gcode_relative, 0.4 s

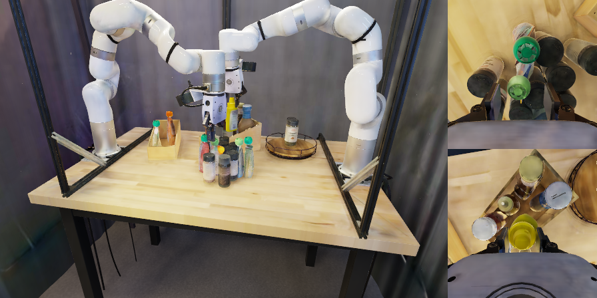R 134 -20 234, 20 -2 -98, -17 -99 -1, 40. L -103 6 163, 0 -1 -100, 94 -34 0, 54. Camera -1010 -186 502, 91 16 -39, 17 -98 0

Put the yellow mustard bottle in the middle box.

T1 G91 G1 X-0.4 Y-0.1 Z-72.5 A-0.3 B0.1 C0.0 S0.0
T2 G91 G1 X0.3 Y0.3 Z-13.7 A0.0 B0.0 C0.0 S53.9
